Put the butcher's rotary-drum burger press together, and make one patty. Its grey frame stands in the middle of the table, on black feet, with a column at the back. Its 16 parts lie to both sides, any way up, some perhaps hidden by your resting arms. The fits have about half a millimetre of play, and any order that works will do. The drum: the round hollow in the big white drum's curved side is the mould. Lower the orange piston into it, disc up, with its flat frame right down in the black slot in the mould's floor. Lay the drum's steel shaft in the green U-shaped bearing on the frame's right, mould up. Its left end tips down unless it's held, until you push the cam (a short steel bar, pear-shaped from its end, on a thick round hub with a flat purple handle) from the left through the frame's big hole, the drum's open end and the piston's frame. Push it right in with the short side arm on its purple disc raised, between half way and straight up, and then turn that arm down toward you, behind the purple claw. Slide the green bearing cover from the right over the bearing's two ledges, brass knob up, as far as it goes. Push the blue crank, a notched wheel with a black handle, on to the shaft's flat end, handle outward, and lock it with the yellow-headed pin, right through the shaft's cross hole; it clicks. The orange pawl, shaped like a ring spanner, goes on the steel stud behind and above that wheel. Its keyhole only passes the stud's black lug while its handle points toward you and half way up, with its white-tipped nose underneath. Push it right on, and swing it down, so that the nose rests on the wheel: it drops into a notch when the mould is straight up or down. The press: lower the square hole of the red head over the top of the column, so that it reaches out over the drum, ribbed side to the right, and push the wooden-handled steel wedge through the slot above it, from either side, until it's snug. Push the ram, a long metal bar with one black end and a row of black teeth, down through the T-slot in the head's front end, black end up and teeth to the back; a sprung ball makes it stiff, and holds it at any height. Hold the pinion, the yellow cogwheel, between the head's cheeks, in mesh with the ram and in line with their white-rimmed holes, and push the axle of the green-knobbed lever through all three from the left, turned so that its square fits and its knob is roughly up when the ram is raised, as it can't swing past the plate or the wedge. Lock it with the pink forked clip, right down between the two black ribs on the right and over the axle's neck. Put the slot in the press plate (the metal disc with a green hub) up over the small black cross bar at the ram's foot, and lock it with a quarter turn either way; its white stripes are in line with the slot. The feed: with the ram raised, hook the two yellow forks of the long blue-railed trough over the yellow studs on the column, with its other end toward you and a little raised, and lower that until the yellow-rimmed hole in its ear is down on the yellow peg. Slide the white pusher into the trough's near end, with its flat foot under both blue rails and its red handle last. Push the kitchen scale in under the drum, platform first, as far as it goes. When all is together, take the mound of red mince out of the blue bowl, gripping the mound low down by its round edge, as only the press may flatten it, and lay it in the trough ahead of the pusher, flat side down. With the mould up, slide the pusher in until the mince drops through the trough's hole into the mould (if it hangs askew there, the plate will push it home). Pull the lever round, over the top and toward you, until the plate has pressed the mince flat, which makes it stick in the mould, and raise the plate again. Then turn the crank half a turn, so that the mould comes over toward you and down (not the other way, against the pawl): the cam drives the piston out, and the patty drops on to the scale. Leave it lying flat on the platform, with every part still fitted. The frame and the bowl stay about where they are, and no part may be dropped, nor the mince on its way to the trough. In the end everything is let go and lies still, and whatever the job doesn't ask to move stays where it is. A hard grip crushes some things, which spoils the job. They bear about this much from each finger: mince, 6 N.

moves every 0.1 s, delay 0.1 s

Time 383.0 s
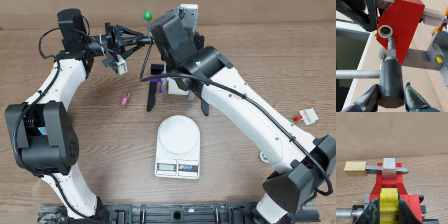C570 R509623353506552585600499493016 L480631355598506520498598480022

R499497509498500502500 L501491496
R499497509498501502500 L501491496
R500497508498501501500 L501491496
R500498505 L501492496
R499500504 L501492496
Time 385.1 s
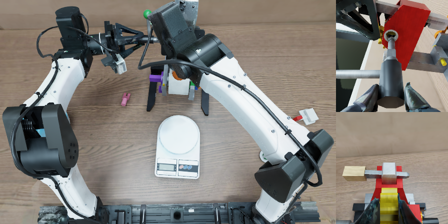C570 R509622355506557582600499493016 L481628354598506519498598480022

hold
R499499500498500501490
R499499499497499501490
R499499499497499501490
hold
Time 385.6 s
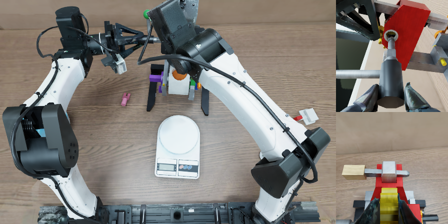C570 R509622355506560580600500493016 L481628354598506519498598480022

R499499500498500501490
R499500500497500500490
R499500500497500500490
hold
R499500499497499500490
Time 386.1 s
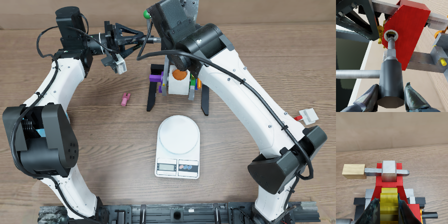C570 R509622355506562578600500493016 L481628354598506519498598480022

R499500499497499500490
R499500500497500500490
R500501500497500500490
R500501499497500500490
R500501499497500500490
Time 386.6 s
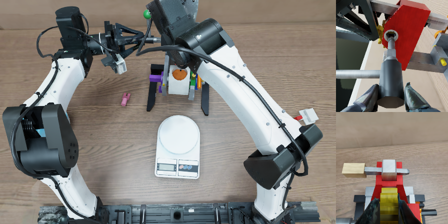C570 R509622355506565576600499493016 L481628354598506519498598480022

R500500500497500500490
hold
R500501500497500501490
R499501499497499500490
R499500500497500501490
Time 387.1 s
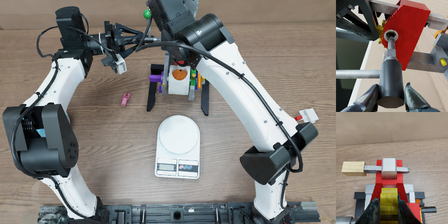C570 R509622355505568573600500493016 L481628354598506519498598480022

R500500500497500500490
R500501499
hold
hold
hold
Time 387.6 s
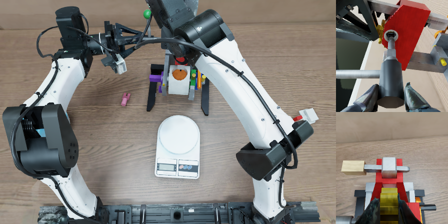C570 R509622355505569572600500493016 L481628354598506519498598480022

hold
R498500497
R496499496501499499490
R496499496
R499499496502498499490
R503499496502500499490
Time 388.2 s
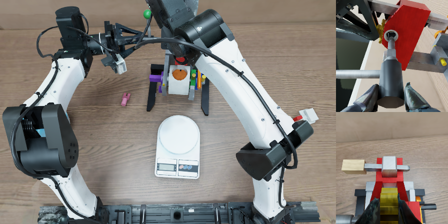C570 R509623355506569573600500492016 L481628354598506519498598480022

R506495494502500500490
R503495492
R499496490
R498496489
R500496490
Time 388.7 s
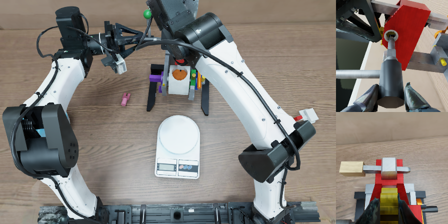C570 R509623355506568573600500492016 L481628354598506519498598480022

R500497489500499499490
R501497491
R502497492
R502497492
R502497492
R502497492
R502497491
R502497491
